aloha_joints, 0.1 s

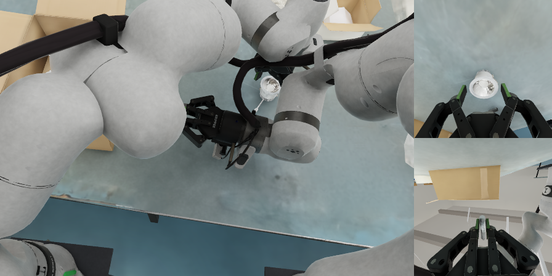R joints -10 25 25 -147 109 101 8, 380 61 157, 13 99 4, -99 13 0, 15. L joints -35 55 -9 -68 9 121 -6, 564 -193 43, -3 2 -100, -61 -79 0, 83. Camera 0 0 850, 42 -3 -91, 10 -99 8
[-0.617, 0.957, -0.163, -1.191, 0.152, 2.110, -0.096, 0.97, -0.167, 0.433, 0.436, -2.559, 1.911, 1.767, 0.145, 0.17]

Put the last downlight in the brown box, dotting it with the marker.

[-0.620, 0.969, -0.159, -1.197, 0.158, 2.148, -0.103, 0.96, -0.167, 0.433, 0.436, -2.559, 1.911, 1.767, 0.145, 0.00]
